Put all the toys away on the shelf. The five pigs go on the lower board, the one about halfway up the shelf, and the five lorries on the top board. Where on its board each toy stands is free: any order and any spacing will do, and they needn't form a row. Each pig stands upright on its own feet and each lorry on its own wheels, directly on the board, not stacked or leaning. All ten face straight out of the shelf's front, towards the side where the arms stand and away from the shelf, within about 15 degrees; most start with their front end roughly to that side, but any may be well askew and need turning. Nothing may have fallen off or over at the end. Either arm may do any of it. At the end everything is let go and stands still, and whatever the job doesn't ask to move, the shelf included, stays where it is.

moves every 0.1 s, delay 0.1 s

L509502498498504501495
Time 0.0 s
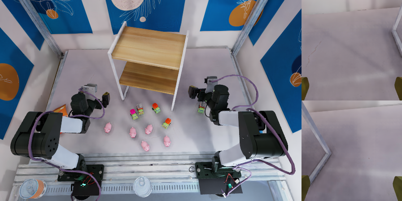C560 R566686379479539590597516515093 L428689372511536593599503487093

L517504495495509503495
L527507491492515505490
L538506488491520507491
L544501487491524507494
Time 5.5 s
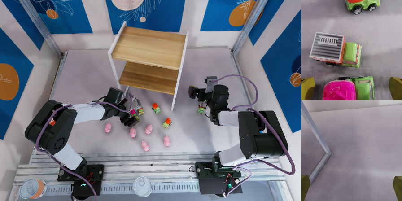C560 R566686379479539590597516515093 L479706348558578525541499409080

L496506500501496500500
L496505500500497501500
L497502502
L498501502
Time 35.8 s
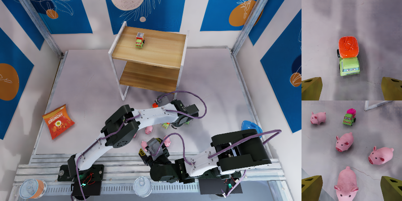C560 R496696303444538573579498561064 L512701349465572560587501550063

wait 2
R496510502 L495507507500500500495
R493517504 L491511513500500500495
R491521505499501500500 L490514517500500500490
R492512504 L495508516501501498492
R491506505498500505500 L497505519502500496500
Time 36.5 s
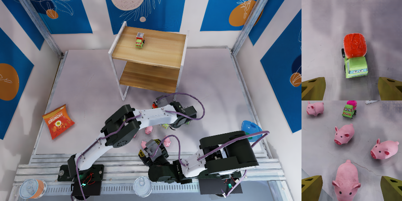C560 R495702304446540574579495561064 L509704349463572559587505549054

R491506504498500505500 L498505518502500496500
R493510504499500503500 L499503517502501496500
R493510503 L499502517502501496500
R493508503498499503500 L498502516501501497500
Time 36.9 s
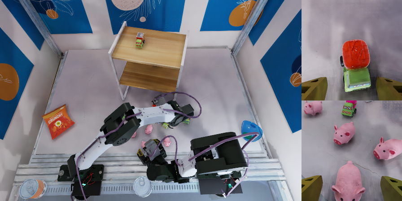C560 R493704305446539575580496560064 L507707352463572559587505549052

R493507503498499503500 L499500516502500496500
R493508503498499502500 L499499516502500496500
R494507502 L499500514502500496500
R495505501 L500498512501501497500
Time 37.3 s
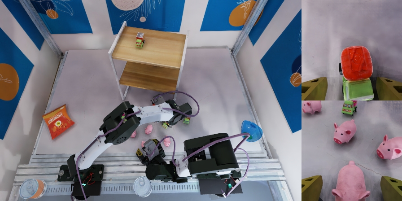C560 R492706306446538575580497559064 L506709354463572559587504549052

R497503500 L501496511502501497500
R497503500 L502496509501500497500
R498504500 L501496509501500496500
R499504500 L501496509501500496500
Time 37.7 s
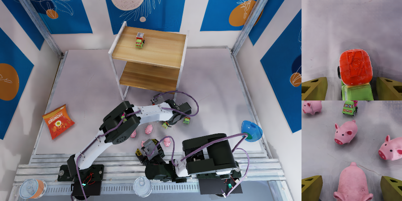C560 R491706306446538575580498559064 L506709355463571559587504549052

R499504500 L501497509501500496500
R500502500 L501496507500500496500
L501496504
L502496501
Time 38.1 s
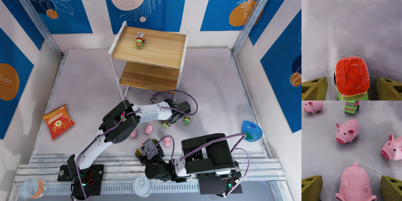C560 R491707306445538574580499560064 L506710357464571560587503549052

R502501501 L503496499
R502501501 L503496498
R502501501 L503497498
R502501500 L503497499
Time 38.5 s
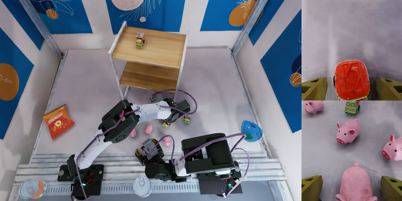C560 R490707306444539574580499561064 L506710357465572560587502549052

R502501500 L502497500
R502501500 L502497500
R502501500 L501497500
R502501500 L501497500
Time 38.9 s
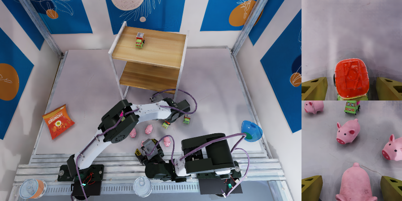C560 R490707306444539574580499561064 L506709357465573559587502549052

L501498500
hold
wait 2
R500500500500500500495 L500500500501500501495
R500500500500500500495 L500500500501499501495
